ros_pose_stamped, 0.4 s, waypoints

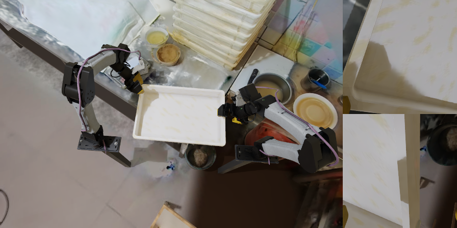R 158 -237 86, 3 48 -88, -6 -88 -48, 94. L 286 206 118, -25 -65 -72, -84 -23 50, 94. Camera -223 24 1003, 38 2 -92, 7 -100 1
right_pose: {position: {x: 0.1581, y: -0.2369, z: 0.0856}, orientation: {x: -0.969, y: 0.034, z: -0.009, w: 0.246}}
right_gripper: {position: 0.0944}
left_pose: {position: {x: 0.2856, y: 0.2059, z: 0.1176}, orientation: {x: 0.780, y: -0.500, z: 0.077, w: 0.368}}
left_gripper: {position: 0.0937}

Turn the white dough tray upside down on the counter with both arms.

right_pose: {position: {x: 0.1652, y: -0.2298, z: 0.0679}, orientation: {x: -0.912, y: 0.016, z: -0.025, w: 0.408}}
left_pose: {position: {x: 0.1801, y: 0.2441, z: 0.0918}, orientation: {x: 0.842, y: -0.270, z: 0.054, w: 0.464}}
left_gripper: {position: 0.0944}
